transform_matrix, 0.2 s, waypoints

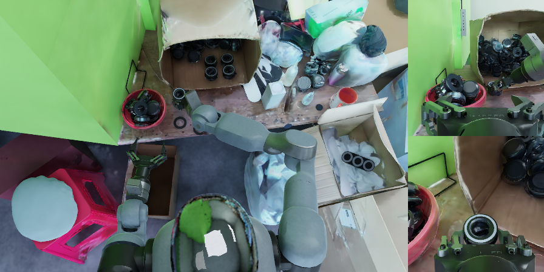R 665 87 38, 68 35 -65, 46 -89 0, 59. L 421 198 156, 96 -17 -24, -18 -98 0, 103. Camera 33 9 1257, 33 -1 -94, -7 -100 -1
right matrix: 0.574 0.457 0.679 0.665 0.296 -0.889 0.349 0.087 0.763 0.001 -0.646 0.038; gripper: 0.059
left matrix: 0.235 -0.176 0.956 0.421 -0.045 -0.984 -0.170 0.198 0.971 -0.003 -0.240 0.156; gripper: 0.103

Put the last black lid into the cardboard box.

right matrix: 0.571 0.459 0.681 0.665 0.292 -0.889 0.354 0.089 0.768 -0.003 -0.641 0.072; gripper: 0.019
